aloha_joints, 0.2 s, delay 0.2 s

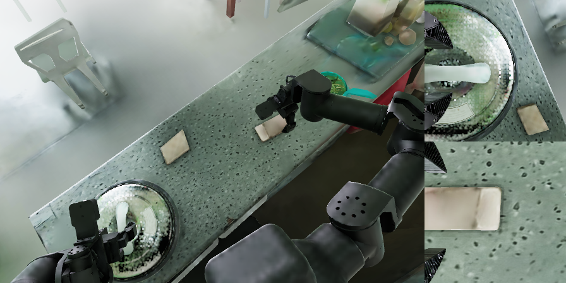R joints -50 -82 65 -107 0 30 69, 386 -462 53, 1 0 -100, 99 -12 1, 101. L joints -62 77 -45 -133 163 59 81, 335 224 249, 36 -14 -92, -37 -93 -1, 61. Camera 153 28 1010, 30 -21 -93, -58 -82 0
[-1.083, 1.341, -0.787, -2.327, 2.844, 1.026, 1.408, 0.58, -0.878, -1.435, 1.142, -1.859, 0.001, 0.519, 1.204, 0.96]

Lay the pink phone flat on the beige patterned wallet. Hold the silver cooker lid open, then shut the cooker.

[-1.134, 1.333, -0.936, -2.319, 2.695, 1.003, 1.294, 0.49, -0.833, -1.373, 1.180, -1.785, 0.014, 0.500, 1.131, 0.91]
